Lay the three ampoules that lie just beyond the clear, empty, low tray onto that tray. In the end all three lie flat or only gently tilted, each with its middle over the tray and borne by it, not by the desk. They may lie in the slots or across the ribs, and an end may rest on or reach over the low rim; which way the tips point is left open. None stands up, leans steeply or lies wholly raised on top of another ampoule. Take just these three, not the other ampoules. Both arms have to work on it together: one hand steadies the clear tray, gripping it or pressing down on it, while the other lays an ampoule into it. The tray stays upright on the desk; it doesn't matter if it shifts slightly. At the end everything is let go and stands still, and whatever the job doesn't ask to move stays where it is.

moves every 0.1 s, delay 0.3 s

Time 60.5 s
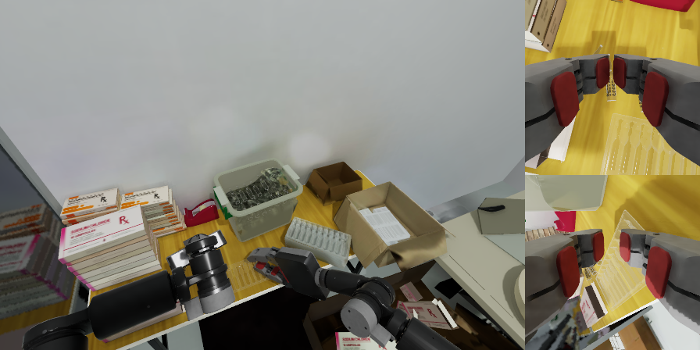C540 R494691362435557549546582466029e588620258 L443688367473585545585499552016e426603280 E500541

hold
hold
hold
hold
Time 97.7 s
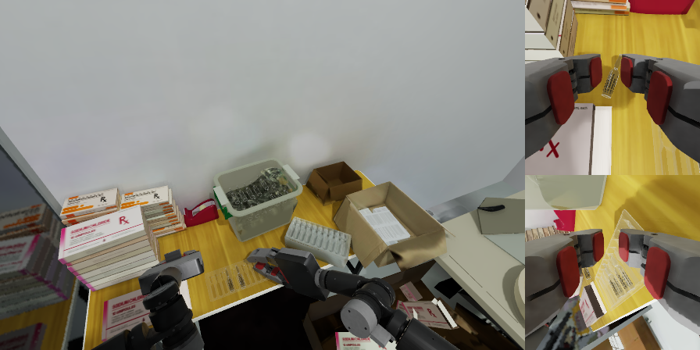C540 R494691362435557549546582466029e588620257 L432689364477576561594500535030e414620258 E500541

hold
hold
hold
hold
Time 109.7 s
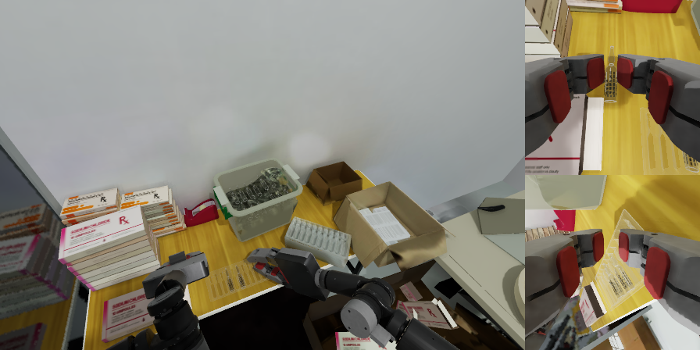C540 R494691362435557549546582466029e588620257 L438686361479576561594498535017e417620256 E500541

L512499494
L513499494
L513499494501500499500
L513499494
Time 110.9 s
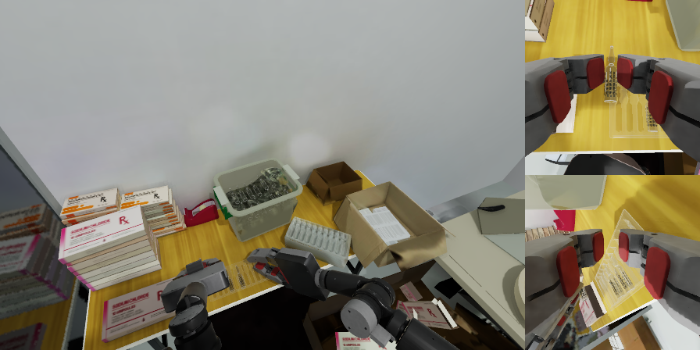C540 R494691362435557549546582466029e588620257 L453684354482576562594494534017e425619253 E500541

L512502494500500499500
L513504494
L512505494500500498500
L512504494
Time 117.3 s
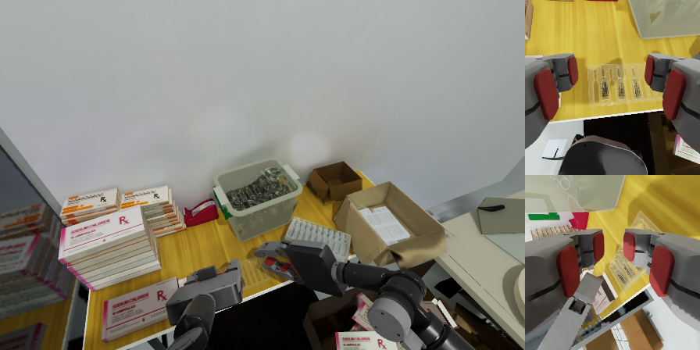C540 R501675357435558549547581465029e593623252 L467673345493576565597490523095e431618243 E500541

hold
hold
R500500500500500500505
hold
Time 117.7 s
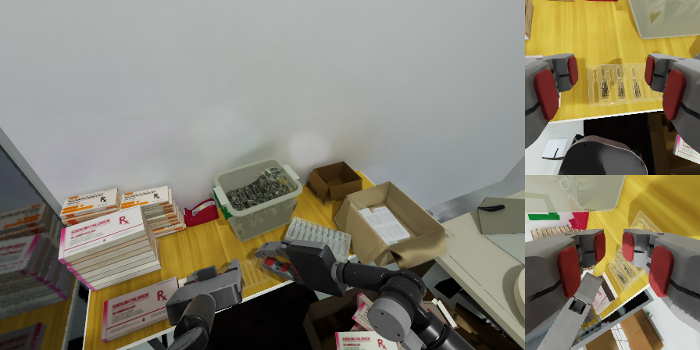C540 R501675357435558549547581465027e593623252 L467673345493576565597490523095e431618243 E500541

hold
R500501500500500500505
hold
hold
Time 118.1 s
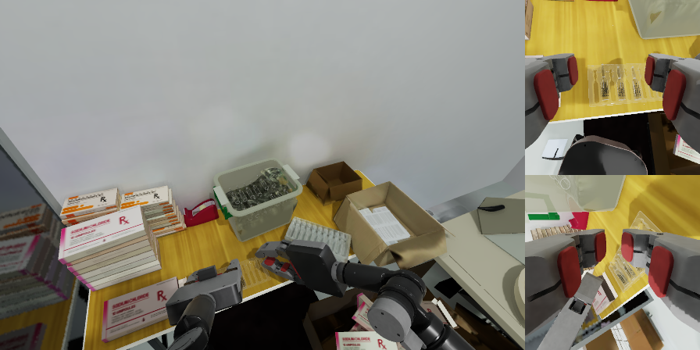C540 R501675357435558549547581465029e593623252 L467673345493576565597490523095e431618243 E500541

R500500500500500500506
hold
hold
R500500500500500500505
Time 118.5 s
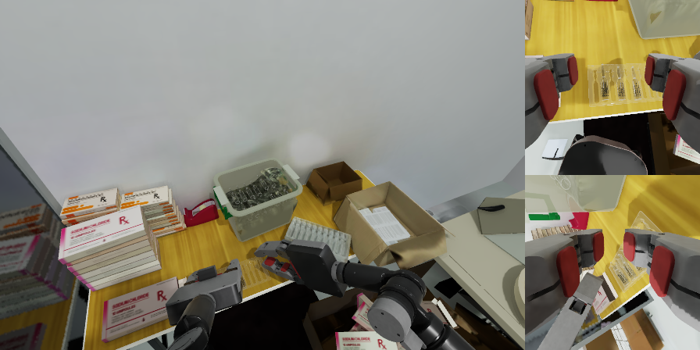C540 R500675357435558549547581465030e593623252 L467673345493576565597490523095e431618243 E500541

hold
hold
R500500500500500500506
hold
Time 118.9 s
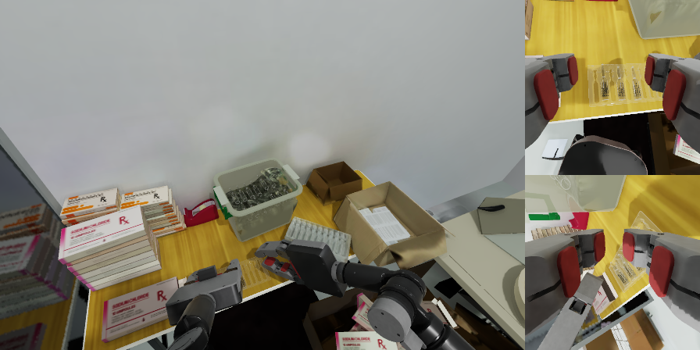C540 R500675357435558549547581465024e593623252 L467673345493576565597490523095e431618243 E500541

hold
R500501500500500500505
hold
hold
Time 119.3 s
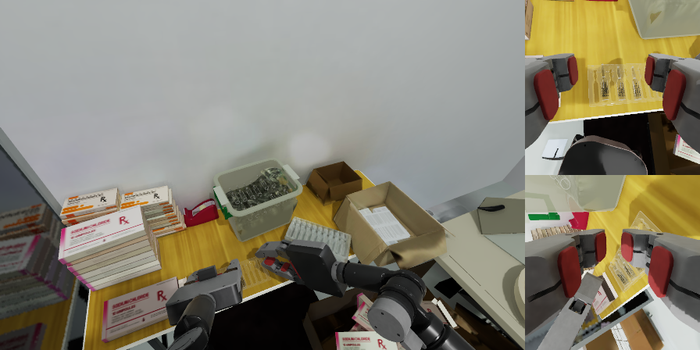C540 R501675357435558549547581465029e593623252 L467673345493576565597490523095e431618243 E500541

R500500500500500500505
hold
hold
hold
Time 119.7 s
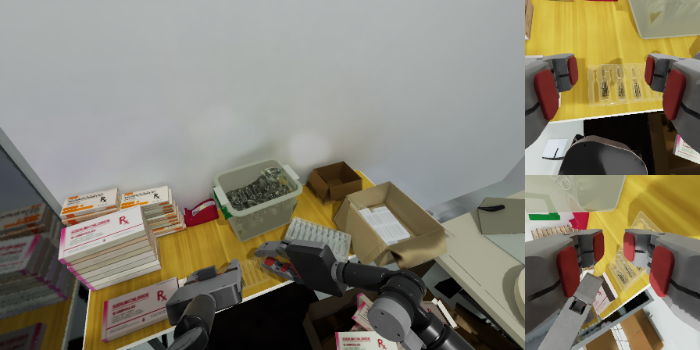C540 R500675357435558549547581465027e593623252 L467673345493576565597490523095e431618243 E500541

hold
hold
hold
hold
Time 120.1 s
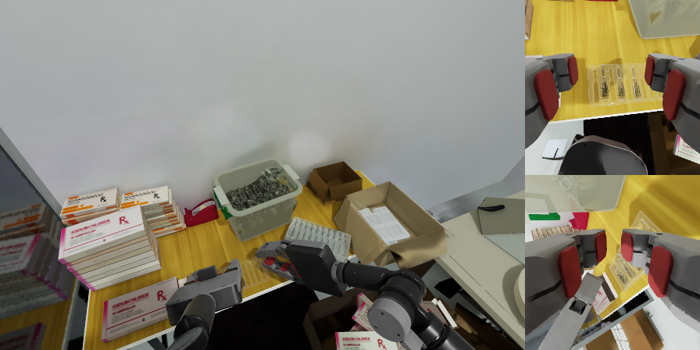C540 R500675357435558549547581465031e593623252 L467673345493576565597490523095e431618243 E500541

hold
hold
hold
R500500500500500500505
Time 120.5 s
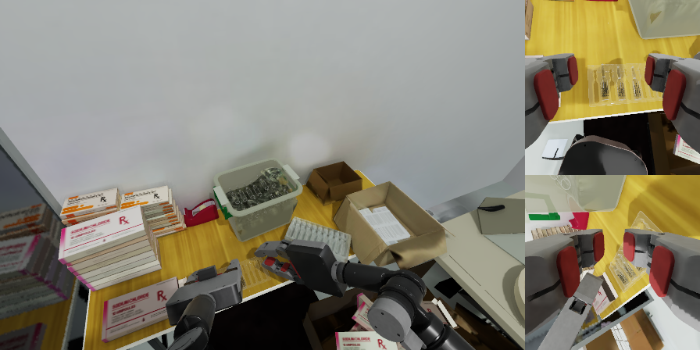C540 R500675357435558549547581465032e593623252 L467673345493576565597490523095e431618243 E500541

hold
hold
R500501500500500500505
hold
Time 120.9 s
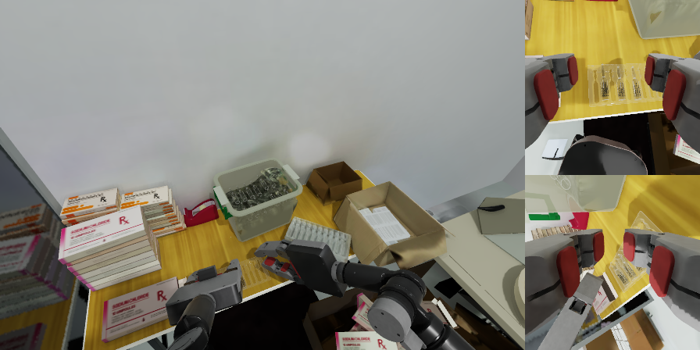C540 R500675357435558549547581465025e593623252 L467673345493576565597490523095e431618243 E500541

hold
R500500500500500500505
hold
hold
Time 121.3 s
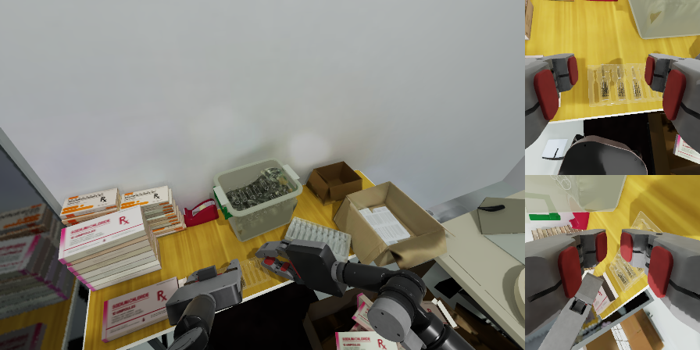C540 R500675357435558549547581465032e593623252 L467673345493576565597490523095e431618243 E500541

R500500500500500500506
hold
hold
R501501500500500500505
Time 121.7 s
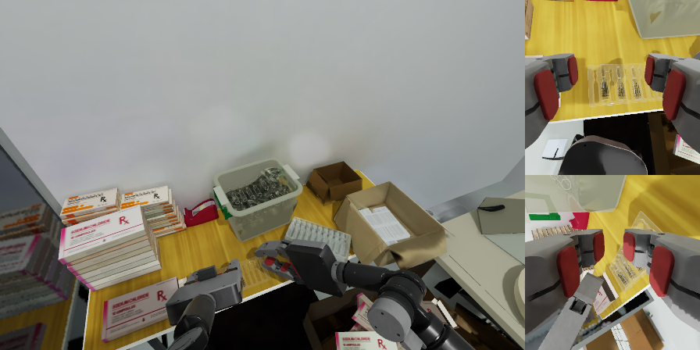C540 R500675357435558549547581465031e593623252 L467673345493576565597490523095e431618243 E500541

R500500500
hold
R500500500500500500505
hold
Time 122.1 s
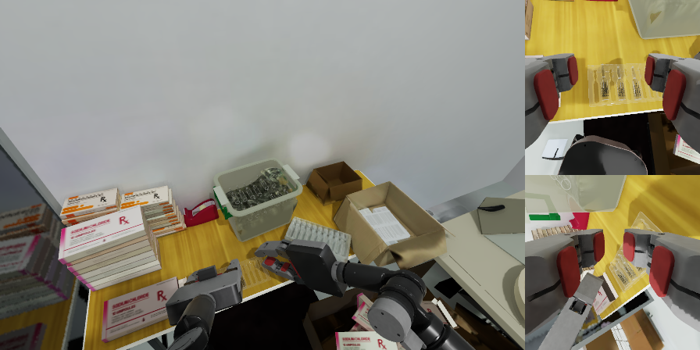C540 R501675357435558549547581465025e593623252 L467673345493576565597490523095e431618243 E500541

hold
hold
hold
hold
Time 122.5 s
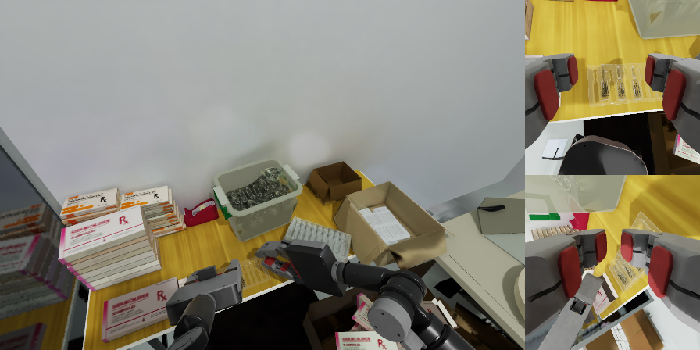C540 R501675357435558549547581465031e593623252 L467673345493576565597490523095e431618243 E500541

R500500500500500500505
hold
hold
R500501500500500500505
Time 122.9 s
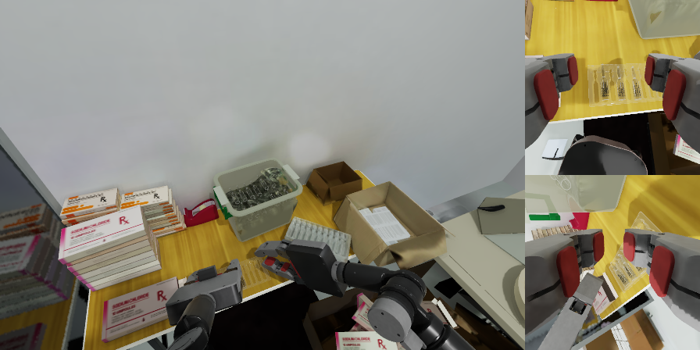C540 R501675357435558549547581465031e593623252 L467673345493576565597490523095e431618243 E500541

hold
hold
hold
hold
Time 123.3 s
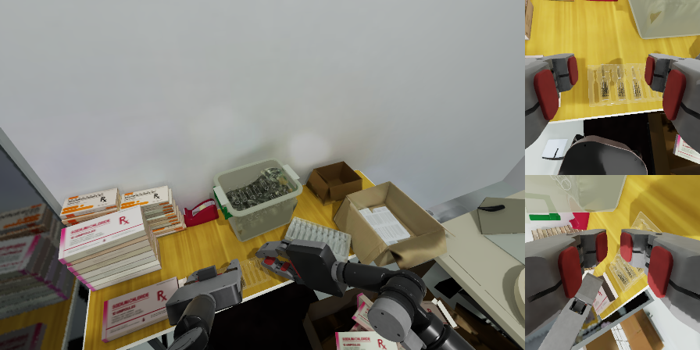C540 R501675357435558549547581465024e593623252 L467673345493576565597490523095e431618243 E500541

done
